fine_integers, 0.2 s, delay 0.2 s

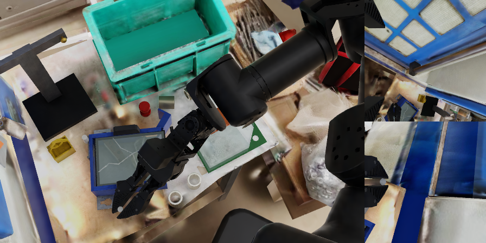R 358 -49 115, 26 79 -55, 95 -32 -2, 11. L 265 227 540, 56 -11 -82, -18 -98 1, 108. Camera 178 19 1032, 16 -31 -94, -88 -47 0
35795,-4864,11524,-19246,-13565,-10149,1123,26500,22744,53990,29259,-2536,9186,10780

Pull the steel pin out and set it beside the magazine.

36186,-4026,10153,-19244,-13527,-10184,0,26500,22744,53990,29259,-2536,9186,10780
